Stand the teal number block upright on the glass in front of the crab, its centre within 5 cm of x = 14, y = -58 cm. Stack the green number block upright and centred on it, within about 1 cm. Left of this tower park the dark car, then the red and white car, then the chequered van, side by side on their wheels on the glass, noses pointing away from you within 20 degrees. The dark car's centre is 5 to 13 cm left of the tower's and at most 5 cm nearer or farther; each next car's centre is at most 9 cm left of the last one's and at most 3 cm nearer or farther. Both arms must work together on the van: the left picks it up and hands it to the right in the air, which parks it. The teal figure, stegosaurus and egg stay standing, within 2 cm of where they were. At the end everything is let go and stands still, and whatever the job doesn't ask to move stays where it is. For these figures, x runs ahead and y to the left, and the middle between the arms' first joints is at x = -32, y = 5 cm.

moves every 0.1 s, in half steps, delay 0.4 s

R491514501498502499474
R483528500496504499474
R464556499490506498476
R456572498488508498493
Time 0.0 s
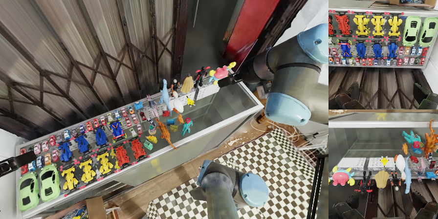C561 R559623348482588543408501460087 L391621273480587545410501457088

R436600499482510496500
R427614500481512495500
R417628499478514496500
R417628499478516496500
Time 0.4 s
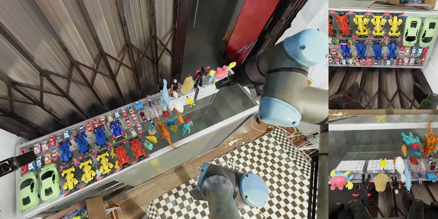C561 R554631348484590540407500463061 L391621273480587545410501457088

R418628497479516494500
R417628499477514493500
R420628498479514494500
R417628499478514496500
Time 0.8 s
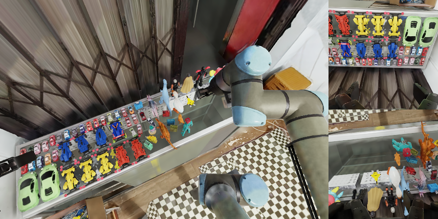C561 R542650347489595531405499470061 L391621273480587545410501457088

R417628499479514494500
R417628499479514494500
R423614499481512495500
R428600499482512496500
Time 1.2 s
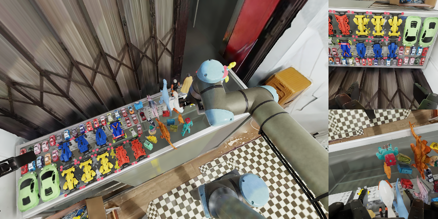C561 R527673347495598518402498479061 L391621273480587545410501457088

R452576501488508498500
R474562501492506499500
R494532500
R498516499
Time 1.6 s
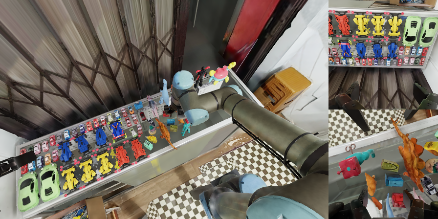C561 R511697347499600504401500488061 L391621273480587545410501457088

hold
hold
R499514504
R496528505500496500500
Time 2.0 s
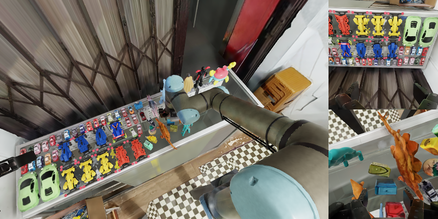C561 R508705347500600500400500491061 L391621273480587545410501457088

R496546505
R497554501
R498550499
R498540499
R500520500
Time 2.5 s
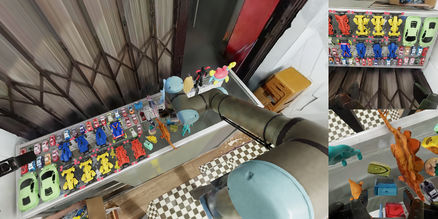C561 R508709347500600500401500490061 L391621273480587545410501457088

R500510500
hold
hold
hold
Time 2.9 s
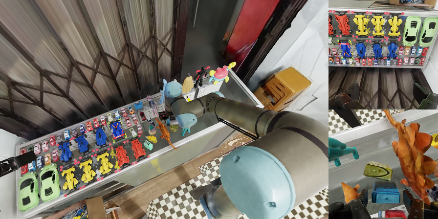C561 R508716347500600500401500489061 L391621273480587545410501457088

R500500500500500500460
R500498500500500500460
R500498500500500500460
R500500500500500500460
R500500500500500500460
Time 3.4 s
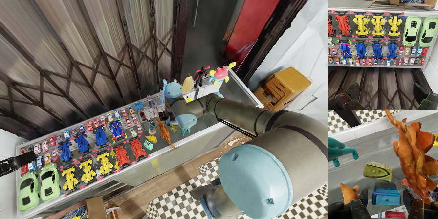C561 R508717347500600500401500489059 L391621273480587545410501457088

R500500500500500500460
R500486500
R500474500
R501446503500508500490
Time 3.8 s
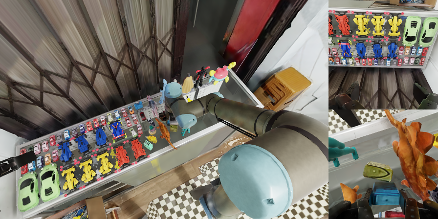C561 R508717347500600500401500489047 L391621273480587545410501457088

R503432503500516500490
R529402515500528500490
R551388523500534500490
R589392542502540501490
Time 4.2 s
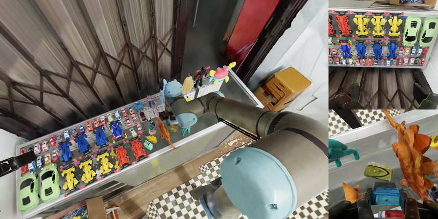C561 R508714347500600499401500490047 L391621273480587545410501457088

R610414550502540501490
R633446561500542500490
R637462562500540500490
R643482564500542500490
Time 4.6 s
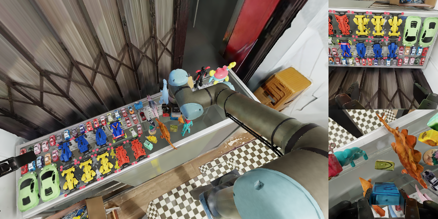C561 R516695351500600499400500510047 L391621273480587545410501457088

R643490564503540499490
R644500565501542498490
R644506565500540500490
R644514565500542500490
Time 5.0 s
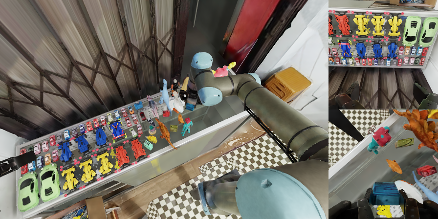C561 R537687360500600499405500532047 L391621273480587545410501457088

R643520564500542500490
R639532563500542500490
R639538563500540500490
R634556559500540500490
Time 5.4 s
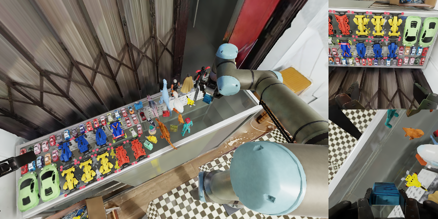C561 R563687372500600500416500555047 L391621273480587545410501457088

R631564560500540500490
R620578551500540500490
R608580549500538500490
R572576531500530500490
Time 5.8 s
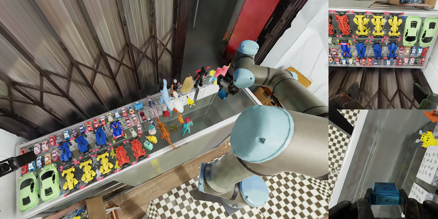C561 R588693383500600500433500574047 L391621273480587545410501457088

R544566521500522500490
R515550506500510500490
R507542503
R503522499
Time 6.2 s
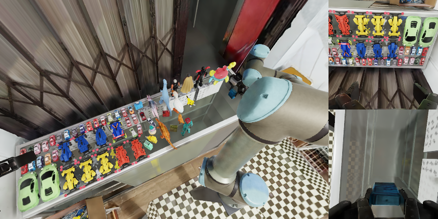C561 R609707392500600499453500588047 L391621273480587545410501457088

R502510501
hold
hold
hold
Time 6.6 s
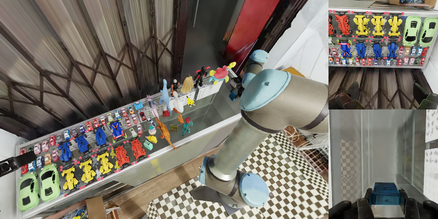C561 R612716394500600499459500591047 L391621273480587545410501457088

R500500500500500500518
R500500500500500500518
R500500500500500500518
R500500500500500500512
R500484500
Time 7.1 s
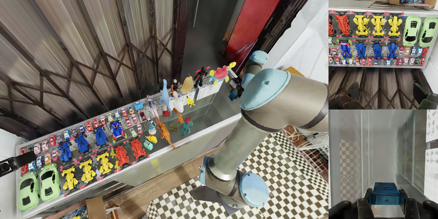C561 R612716394500600499459501591047 L391621273480587545410501457088

R500466500
R478442492503496499500
R458430482503494499500
R416422466500488500500
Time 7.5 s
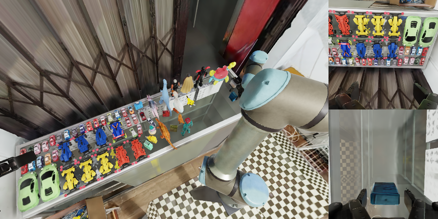C561 R612716394500600499459501591065 L391621273480587545410501457088

R397420457500488500500
R374426448500486500500
R372434448500486500500
R367448446500486500500
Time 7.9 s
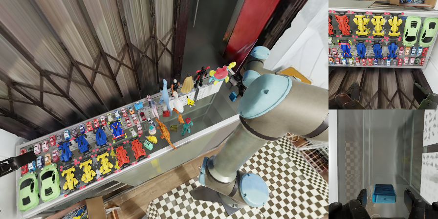C561 R608706392500600500457500590065 L391621273480587545410501457088

R363456444500486500500
R360470441500486500500
R360476441500486500500
R360486441500486500500
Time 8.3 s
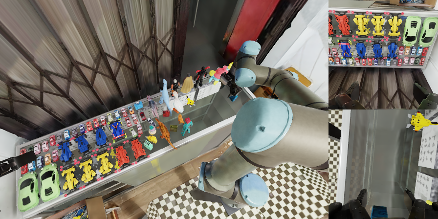C561 R586694383500600499449500586065 L391621273480587545410501457088

R358490440500486500500
R359496438500486500500
R359498436500486500500
R361500431500486500500
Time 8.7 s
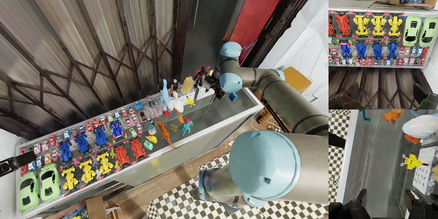C561 R561688373500600500442500581065 L391621273480587545410501457088

R363500427500486500500
R370498419500486500500
R374496414502486501500
R382496404502486501500
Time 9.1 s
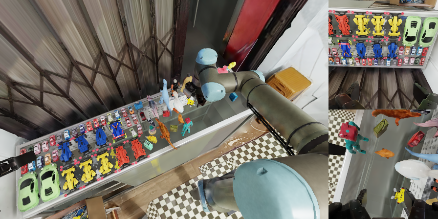C561 R532687360500600499434501575065 L391621273480587545410501457088

R385498397500486500500
R391512393500486500500
R393522392500486500500
R396544395500486500500
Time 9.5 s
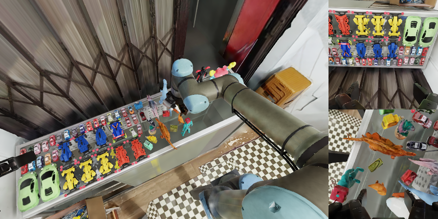C561 R512687347500600500428500570065 L391621273480587545410501457088

R399554398500486500500
R415568415500486500500
R429572428500488500500
R459568457498492499500
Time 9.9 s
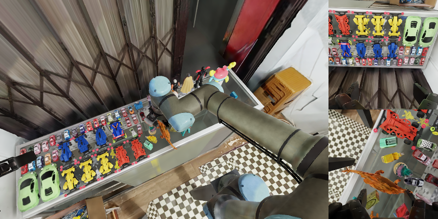C561 R492689328500600500422500563065 L391621273480587545410501457088

R479560475
R496534492
R498516495
hold
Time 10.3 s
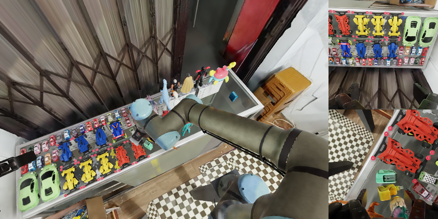C561 R477701314500600500418500557065 L391621273480587545410501457088

hold
hold
hold
R497514501500498500500
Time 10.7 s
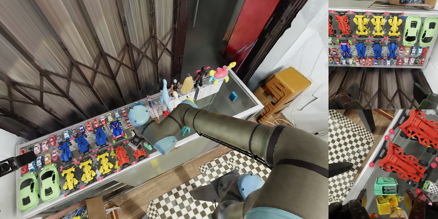C561 R476707312500600499417500556065 L391621273480587545410501457088

R497528501
R497546501500496500500
R498552499
R498548499
R500540500
R500522500
R502510501
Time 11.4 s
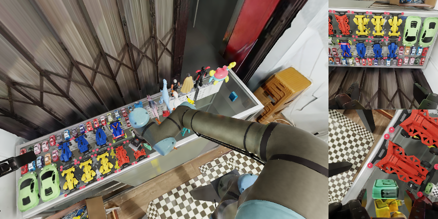C561 R475712312500600500416500555065 L391621273480587545410501457088

hold
hold
R502500501500500500460
R502498501500500500460
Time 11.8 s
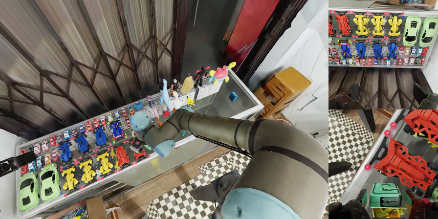C561 R475718312500600499416500554065 L391621273480587545410501457088

R500498500500500500460
R500498500500500500460
R500500500502500501460
R500498500502500501460
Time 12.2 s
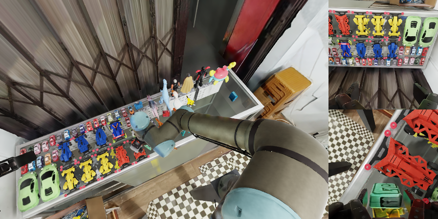C561 R475718312500600499416500554050 L391621273480587545410501457088

hold
hold
hold
hold
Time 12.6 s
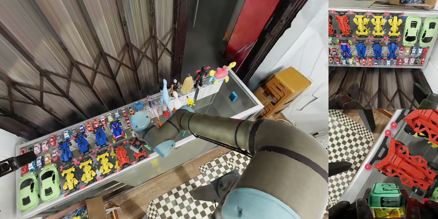C561 R475718312500600500416500554050 L391621273480587545410501457088

R500488500
R500476500
R499452502500502500490
R501436503500506500490
R515406516500510500490
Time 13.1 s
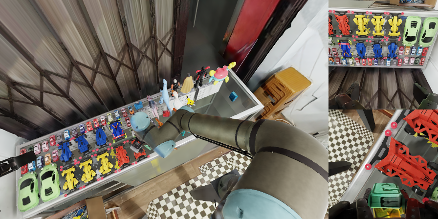C561 R475718312500600500416500554050 L391621273480587545410501457088

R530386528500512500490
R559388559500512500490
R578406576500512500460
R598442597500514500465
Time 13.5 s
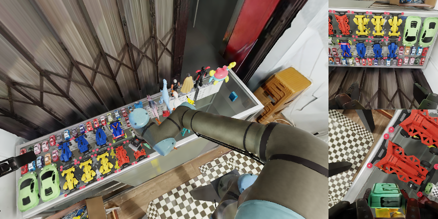C561 R475709312500600500417500556050 L391621273480587545410501457088

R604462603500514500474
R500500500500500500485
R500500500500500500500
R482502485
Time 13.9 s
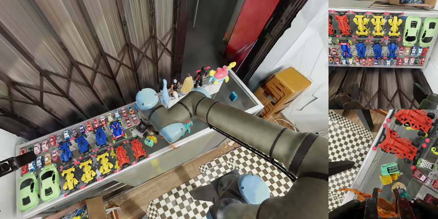C561 R486691323500600500422500562021 L391621273480587545410501457088

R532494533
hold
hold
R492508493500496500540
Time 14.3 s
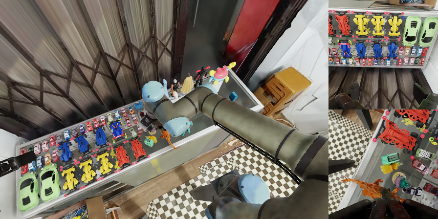C561 R491688328500600500423500564000 L391621273480587545410501457088

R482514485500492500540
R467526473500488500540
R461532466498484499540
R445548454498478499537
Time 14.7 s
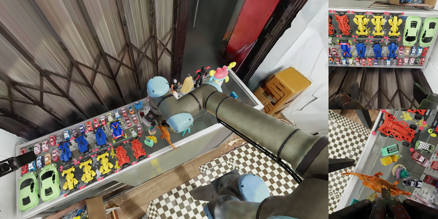C561 R493688330500600500424500565002 L391621273480587545410501457088

R433556445498472499524
R437562446500474500511
R450560456501476498500
R475554476501484498500
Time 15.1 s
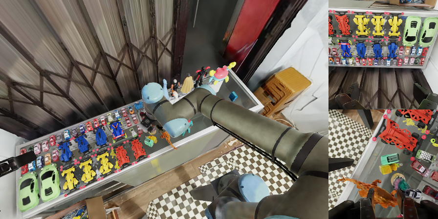C561 R487692325500600500419500559047 L391621273480587545410501457088

R487548489499488497500
R501530498
R501514498
R501504498
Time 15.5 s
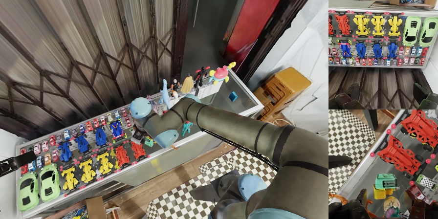C561 R476702317500600500411500546065 L391621273480587545410501457088

hold
hold
R500516500500502500500
R499528502500504500500
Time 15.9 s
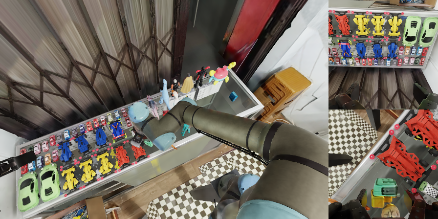C561 R476707316501600500409501542065 L391621273480587545410501457088

R500546500
R499552502500504500500
R502548501
R502540501
R503522499
R502512501
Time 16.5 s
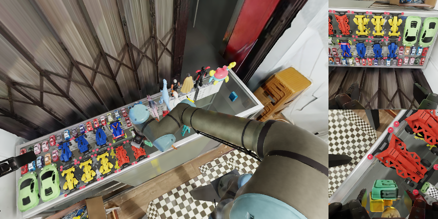C561 R475713316500600500410500544065 L391621273480587545410501457088

hold
hold
R502500501500500500460
R501500498500500500460
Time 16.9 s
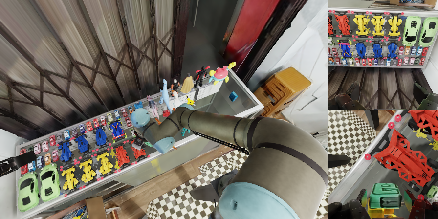C561 R475718316500600500410500545065 L391621273480587545410501457088

R501500498500500500460
R500498500500500500460
R500498500500500500460
R500498500500500500460
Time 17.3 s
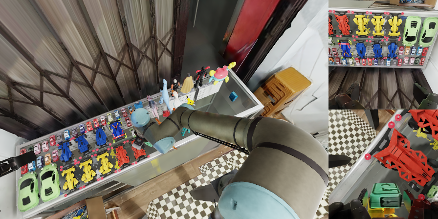C561 R476718316500600500411500545049 L391621273480587545410501457088

hold
hold
R496490499
R493480495
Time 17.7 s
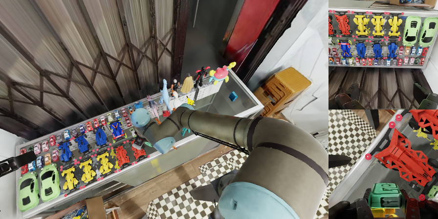C561 R476718316501600500411501545049 L391621273480587545410501457088

R491470495
R495468496
R498456499500502500490
R499444502500504500490
R513414516500510500490
R526396527500512500490
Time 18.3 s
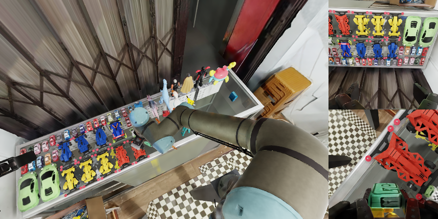C561 R475715316501600500411501545049 L391621273480587545410501457088

R559396554499516502490
R580412573499516502490
R602444592500518500490
R606464598500516500490
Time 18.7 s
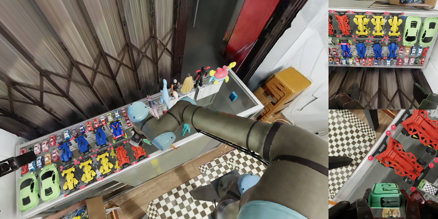C561 R476703317501600500412501548049 L391621273480587545410501457088

R615488599500516500490
R618496596500516500490
R620500590500518500490
R623500589500518500490
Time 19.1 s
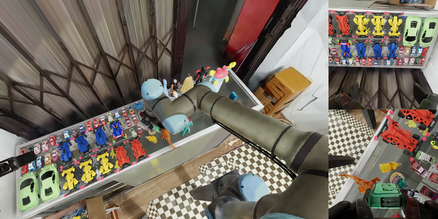C561 R493688332500600500418500558049 L391621273480587545410501457088

R629500583500516500490
R631500579500516500490
R633500571500516500490
R634498570500516500490
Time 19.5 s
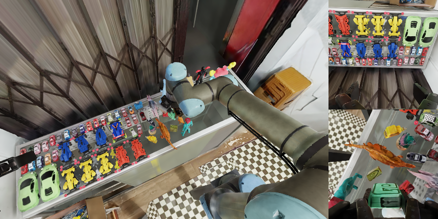C561 R512687347500600499424500565049 L391621273480587545410501457088

R637498567500516500490
R638498565500516500490
R640500559500518500490
R641500557500516500490
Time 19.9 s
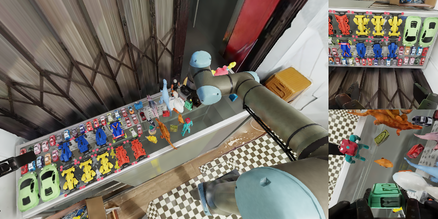C561 R535687361500600500431500573049 L391621273480587545410501457088

R641500557500516500490
R641500557500516500490
R641504557498518499490
R641506557498518499490
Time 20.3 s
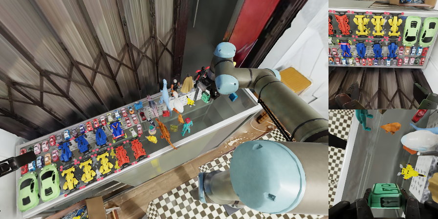C561 R560687373500600500439500579049 L391621273480587545410501457088

R639514556498516499490
R637520556500516500490
R612538544500514500490
R585550534500512500490
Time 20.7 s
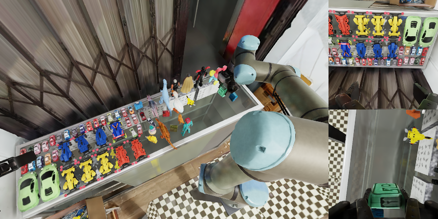C561 R586687383500600500448500585049 L391621273480587545410501457088

R543554516500506500490
R522546510
R502528501
R502514501
